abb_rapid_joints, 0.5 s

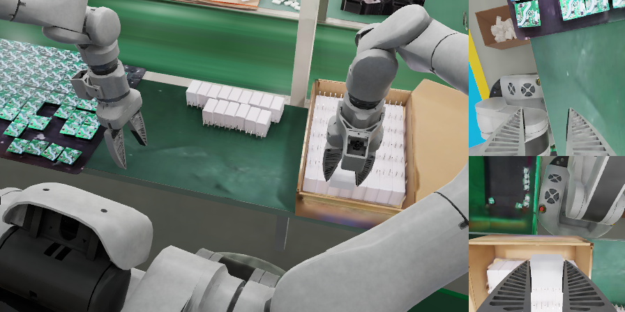R joints 36 -40 -131 -90 -15 53 48, 516 -193 133, 9 1 -100, -17 99 0, 53. L joints -54 52 159 -114 136 -24 49, 442 280 91, -1 -9 -100, 100 -9 0, 72. Camera -192 -234 949, 62 25 -75, 38 -93 0
T_ROB_R: MoveAbsJ [35.9,-40.2,-130.8,-90.3,-14.8,53.3,48.3], vmax, fine, tool0;
T_ROB_R: g_MoveTo 53.4;
T_ROB_L: MoveAbsJ [-54.4,51.7,159.3,-113.6,136.5,-23.9,49.0], vmax, fine, tool0;
T_ROB_L: g_MoveTo 71.5;

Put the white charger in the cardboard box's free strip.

T_ROB_R: MoveAbsJ [36.1,-41.0,-130.7,-90.1,-15.9,54.5,47.8], vmax, fine, tool0;
T_ROB_R: g_MoveTo 48.2;
T_ROB_L: g_MoveTo 72.4;
